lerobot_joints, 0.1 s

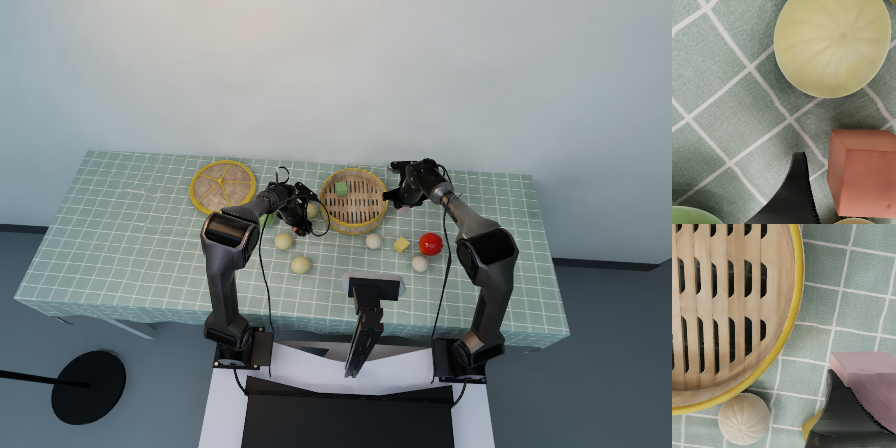R joints 22 115 -91 -4 60 19, 410 -136 112, 20 3 -98, 12 -99 -1, 31. L joints -17 111 -67 -6 40 29, 364 181 26, 12 -11 -99, -65 -76 0, 59. Camera -168 43 1024, 48 2 -88, 6 -100 1
{"right_j1.pos": 22.1, "right_j2.pos": 114.8, "right_j3.pos": -90.9, "right_j4.pos": -3.9, "right_j5.pos": 60.2, "right_j6.pos": 18.5, "right_grip.pos": 32, "left_j1.pos": -16.7, "left_j2.pos": 111.4, "left_j3.pos": -66.6, "left_j4.pos": -6.2, "left_j5.pos": 39.8, "left_j6.pos": 28.8, "left_grip.pos": 60}

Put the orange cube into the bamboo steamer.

{"right_j1.pos": 25.9, "right_j2.pos": 120.8, "right_j3.pos": -100.6, "right_j4.pos": -2.9, "right_j5.pos": 63.8, "right_j6.pos": 13.8, "right_grip.pos": 27, "left_j1.pos": -17.2, "left_j2.pos": 111.9, "left_j3.pos": -66.1, "left_j4.pos": -6.4, "left_j5.pos": 38.8, "left_j6.pos": 29.2, "left_grip.pos": 60}
